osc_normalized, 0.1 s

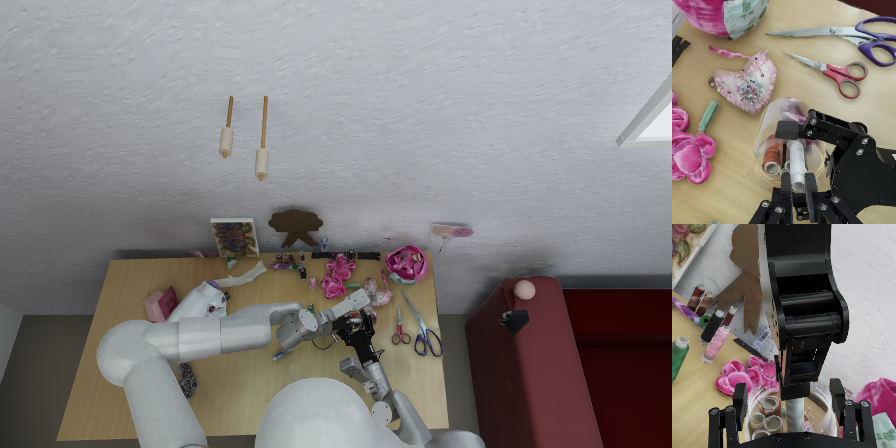R 379 -73 119, 95 31 4, 23 -79 57, 66. L 366 -59 147, 28 -50 -82, -89 -46 -2, 11. Camera 43 -19 1314, 48 -1 -88, -5 -100 -1

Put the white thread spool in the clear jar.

[0.000, 0.000, 0.000, 0.000, 0.000, 0.000, -0.26, 0.005, -0.007, -0.012, 0.000, 0.000, 0.000, 1.00]
